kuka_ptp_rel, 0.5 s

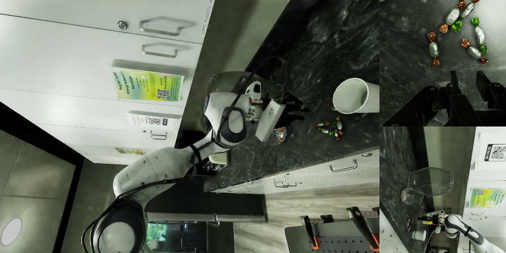R joints -20 18 3 -130 -5 148 -33, 515 -155 79, -2 -2 -100, -33 94 -1, 31. Camera 131 -597 552, 54 83 -13, 0 -16 -99

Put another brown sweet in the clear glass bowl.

PTP_REL {A1 -3.77, A2 2.07, A3 -0.10, A4 1.04, A5 -0.27, A6 1.02, A7 -8.83}
GRIP(31.7)
